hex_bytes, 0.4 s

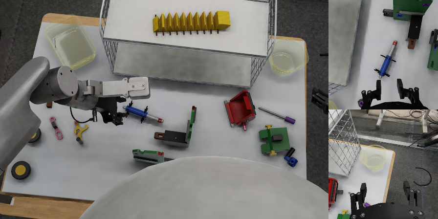R 390 847 330, -12 57 82, 99 -2 16, 71. L -106 907 311, 42 90 15, 11 11 -99, 31. Camera 1021, 0 95 32, 100 0 0

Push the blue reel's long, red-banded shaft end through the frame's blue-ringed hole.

80080080080080080000082D75C8B369D72DA2293B
